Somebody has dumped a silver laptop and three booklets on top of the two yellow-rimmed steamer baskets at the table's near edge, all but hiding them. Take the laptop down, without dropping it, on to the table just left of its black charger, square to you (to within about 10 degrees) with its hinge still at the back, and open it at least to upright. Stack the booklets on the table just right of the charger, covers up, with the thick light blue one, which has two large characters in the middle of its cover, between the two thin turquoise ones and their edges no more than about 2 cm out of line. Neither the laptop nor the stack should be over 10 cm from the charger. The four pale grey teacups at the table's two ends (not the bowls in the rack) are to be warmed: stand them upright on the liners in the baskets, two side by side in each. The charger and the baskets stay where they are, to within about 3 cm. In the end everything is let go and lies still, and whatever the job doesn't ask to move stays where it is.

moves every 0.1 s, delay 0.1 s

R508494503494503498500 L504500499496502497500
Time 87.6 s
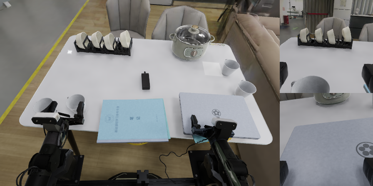C553 R568643328498531595599511498089 L427627336504499600600498496090

R517489505488506496500 L508501497493504493500
R536472513480517493500 L517499494488509489500
R532468513487515493500 L516496495491508490500
R521474510495509495500 L511495496495505493500
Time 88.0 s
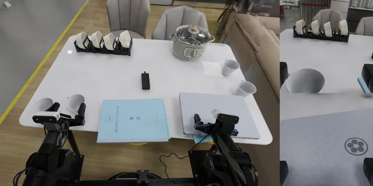C553 R576640330512549587598506484089 L431628334510510599599491491090

R508486504500503497500 L505496498499502496500
R504491502 L503495499
R504490502 L502493500
R504489502 L501494500
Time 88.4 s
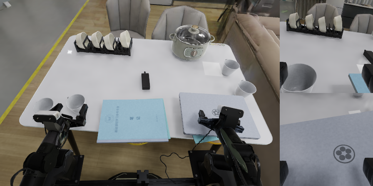C553 R577639330514550586598505482089 L432629334512512599599488489090

R503491502 L501495500
R502494501 L500496500
R501497501 L500498500
hold
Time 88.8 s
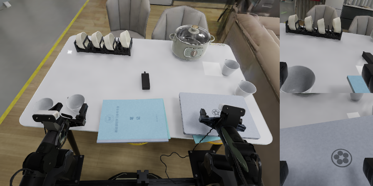C553 R578637331515549586598503481089 L432627334512510599599488489090

hold
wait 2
R516492506491505498500 L506505498496503497487
R533483511483509497500 L511509496493506495487
R545478515479510498500 L520517493486509492493
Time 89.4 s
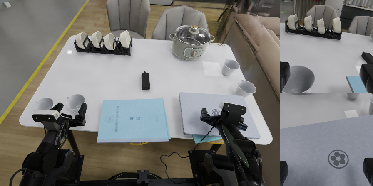C553 R583635332522555580597498474089 L433628333514512598598486488078

R546479517479508501500 L526522491481512489500
R543485518481503506500 L530525489476512487500
R541492517483500509500 L530526489473512487500
R538498514488495512500 L530525488471511488500
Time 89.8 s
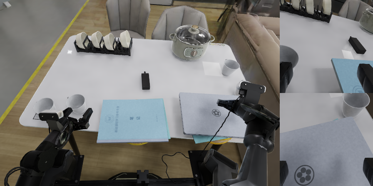C553 R600628337528573562594494466089 L441634330528532591594471482078

R533499515493491515500 L528524488470510488500
R529502515501487517500 L528522488470509487500
R526504517506484519500 L527522488470508486500
R520508517512482520500 L526520487469507484500
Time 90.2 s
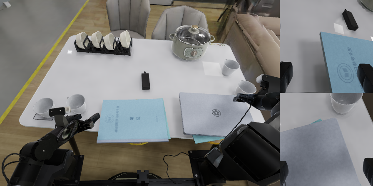C553 R617632341511581557596506473089 L448640327539554575589457485078

R514511518515481522500 L526519486469506483500
R502517515515484523500 L523515487472506484500
R492520513514488524500 L522511487476506484500
R483514512512491521500 L523506487481507485500
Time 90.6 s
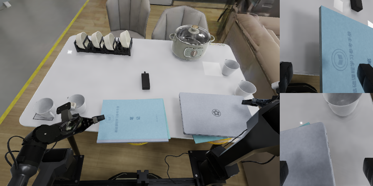C553 R628644343489577563595527485089 L452645326546568557583444500078

R480506511511492518500 L523504487483507486500
R478491511511494513500 L520503488488506489500
R476481510511494510500 L518501488491506490500
R475475510511495508500 L516500487494505492500
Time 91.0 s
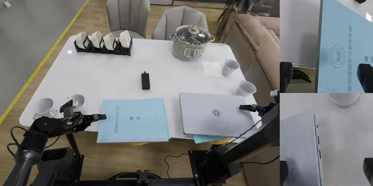C553 R629652343480574564592536487089 L454646325551570550580440504078

R474473510510495507500 L515499487495505492500
R474473509510495507500 L515499487495505492500
R474473509510495508500 L515499487495505493500
R475476508509495507500 L514500488495505494500
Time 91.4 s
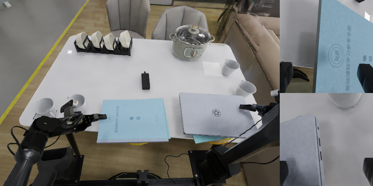C553 R628650344480572566592537488089 L455646325553570548578437504078

R478483506507495507500 L510501490496504495500
R483489503504496505500 L506501494497502497500
R488495501502497504500 L504502496
R493498500501498503500 L501502497
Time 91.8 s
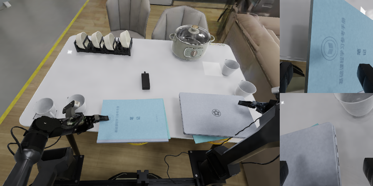C553 R624645346475568569591541493089 L457645323557569545576435503078

R496500500 L500502499
R498500500 L499502500
hold
hold
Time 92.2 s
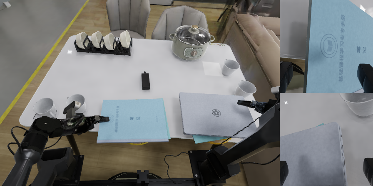C553 R623645346473567570591542494089 L458646322557569544576435503078

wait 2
L505506504
L510511507
L513514512501498500500
L513514515502496500500
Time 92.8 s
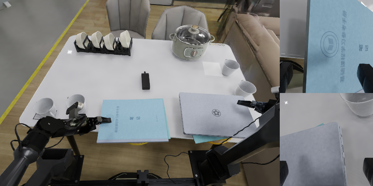C553 R623645346473567570591542494089 L460649323558570542576435503078

L513514516503496500500
L513514516503497500500
L511507513503498500500
L510501509504499501500
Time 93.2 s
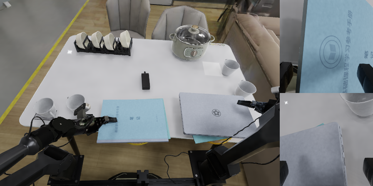C553 R623645346473567570591542494089 L465654326558569543574434507078

L509496506504500501495
L509494505504501501495
L505485505504501497482
L502476505505501494484
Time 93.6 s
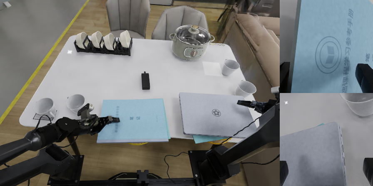C553 R623645346473567570590542494089 L468655326557570543575434508066

L501466504506502491475
L502456503508504488483
L504448503509505486474
L505445502509505485482
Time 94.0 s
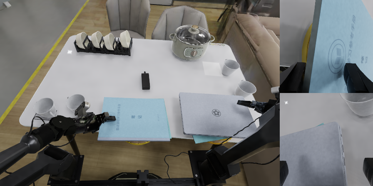C553 R623645346473567570590542494089 L466648327563563545566426512035

L510446501509505485476
L513449499508505486483
L516451499507504487482
L516455499506503489485
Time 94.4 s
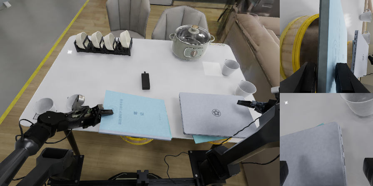C553 R623645346473567570590542494089 L469635328573551546554416508018

L517456499505502492483
L519454500505502494484
L517449501505501496484
L513447501505500497486
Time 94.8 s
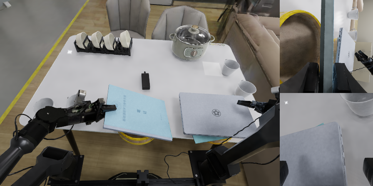C553 R623645346473567570590542494089 L474625328577547544549413508014

L507450501505500498486
L505447503505499496486
L503453504506498494490
L503458505507497493490
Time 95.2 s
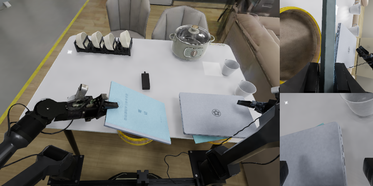C553 R623645346473567570590542494089 L475620326575553540555417507014

L503463506508496492490
L502465507508496492490
L502464508509495492490
L502464509509495491490
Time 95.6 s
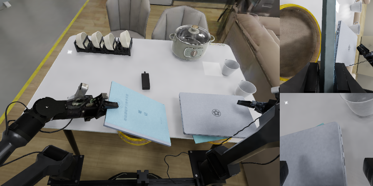C553 R623645346473567570590542494089 L475619326575553539555417508014

L501467508508495492490
L500476506506496494490
L500485503504497496490
L499494502502499498490
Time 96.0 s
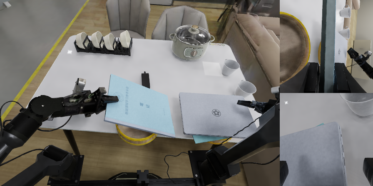C553 R623645346473567570590542494089 L476612328577546545549413504014

hold
hold
L500502498
L501502498
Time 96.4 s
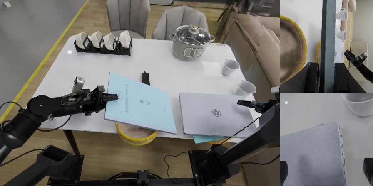C553 R623645346473567570590542494089 L476611329577544546548412504014

L501502498
L500502499
L500502499
hold
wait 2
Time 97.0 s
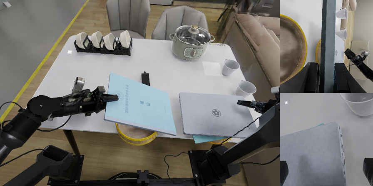C553 R623645346473567570590542494089 L476611328577545545549413503014

hold
L506494508500499499490
L512486515500500498490
L519478526500500497490
L523471534501499495490
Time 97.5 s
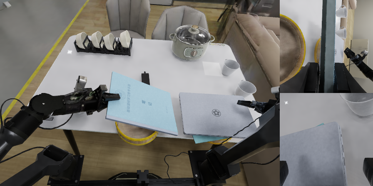C553 R623645346473567570590542494089 L479609330578545543549413503014

L529475541500499495490
L534480544498499495490
L539486546498500497490
L540490546499501498490
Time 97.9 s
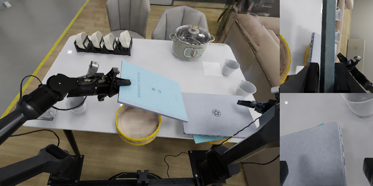C553 R623645346473567570590542494089 L490604344580544541546411506014

L541490545
L540488544502501497490
L540485542503501496490
L540482540505501495490
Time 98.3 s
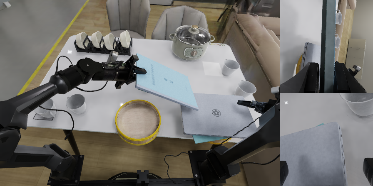C553 R623645346473567570590542494089 L505607360580546539546412510014

L539479538507501495490
L539476536508501494490
L538474535509501494490
L538471533509501493490
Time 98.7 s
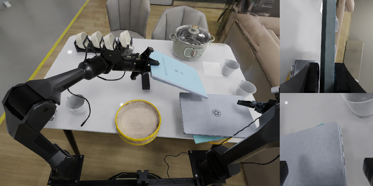C553 R623645346473567570590542494089 L519611376581543540543410510014

L537470531510501493490
L536469529511501492490
L531475523510501494490
L527479518510502495490
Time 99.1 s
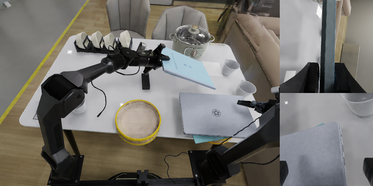C553 R623645346473567570590542494089 L533618390581540543540409510014

L522482511510502497490
L519481506510503497490
L518478502510504498490
L517473501511504497490
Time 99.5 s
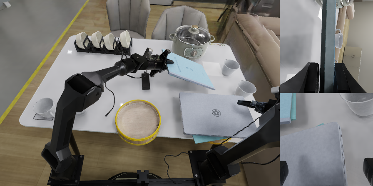C553 R623645346473567570590542494089 L539633398579543544542410512014

L518470500511505497490
L518467500511505497490
L517466498510505498490
L515470496509505499490
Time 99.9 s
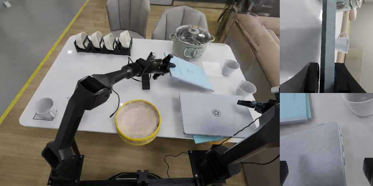C553 R623645346473567570590542494089 L545640402579541546542410510014

L510467492508506499490
L506465489508506500490
L503464487507506500490
L502464486507506500490
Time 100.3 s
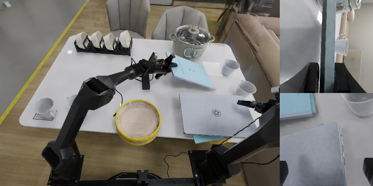C553 R623645346473567570590542494089 L547641404579540547541409509014

L502463486507506500490
L502463486507506500490
L502465486507506500490
L502466488506505499490
L502469490505504498490
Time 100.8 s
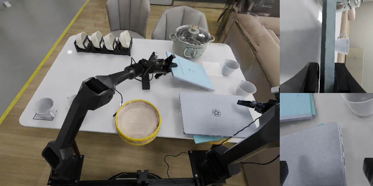C553 R623645346473567570590542494089 L546640402579541545544410505014

L502471494504502497490
L501474499503500497490
L498480504503498497490
L497488507501497497490
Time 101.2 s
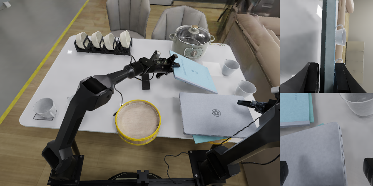C553 R623645346473567570590542494089 L548634398582540542543410501014

L497495506500497498490
L498498506
L498500505
L499500504
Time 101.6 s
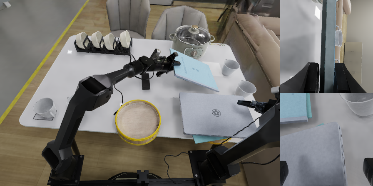C553 R623645346473567570590542494089 L548633399582538543542409501014

L499501502
L500502501
L500503500
L500503500
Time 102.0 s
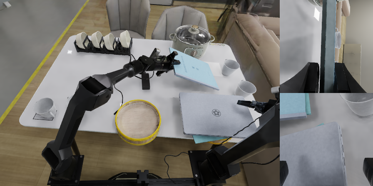C553 R623645346473567570590542494089 L548632400581538544541409501014

L500503500
L500503500
L500502500
L500502500
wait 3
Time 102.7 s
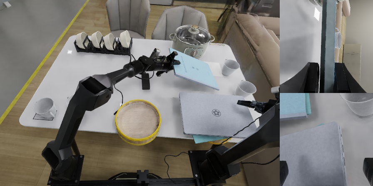C553 R623645346473567570590542494089 L548633400581538544541409502014

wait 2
L500508500
L500516501
L499522500
L499525500
L500523499
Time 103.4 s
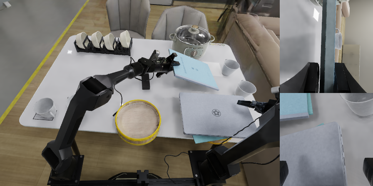C553 R623645346473567570590542494089 L547637401581537545541409502014

L502520497500503501490
L503516494500504501490
L505513491500506501490
L506511490500506502514
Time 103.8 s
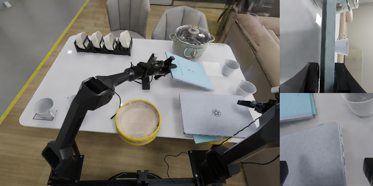C553 R623645346473567570590542494089 L546642403579538549541409504014

L506511490500506503508
L505516490500506507521
L503524490499506512513
L502532490499506516523
